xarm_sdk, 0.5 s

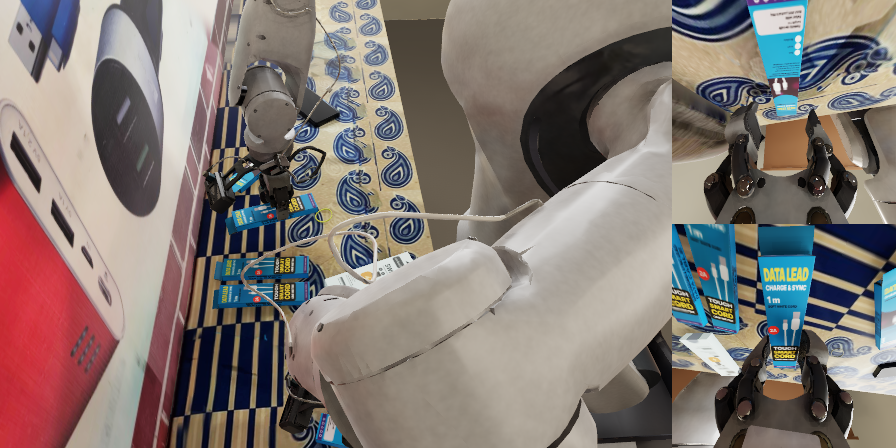R 357 -156 63, 0 -1 -100, 28 -96 1, 40. L 200 266 54, -28 8 -96, -32 -95 2, 61. Camera 288 519 797, -4 -65 -76, -100 5 0
right.set_servo_cartesian([357.2, -155.6, 62.6, 179.7, 0.1, 16.6])
right.set_gripper_position(278)
left.set_servo_cartesian([200.0, 265.8, 54.5, 179.0, 17.0, -18.7])
left.set_gripper_position(427)

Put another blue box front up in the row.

right.set_servo_cartesian([367.3, -126.9, 53.5, 180.1, 0.3, 6.0])
right.set_gripper_position(224)
left.set_servo_cartesian([200.6, 264.9, 54.6, 179.0, 16.9, -18.9])
left.set_gripper_position(433)
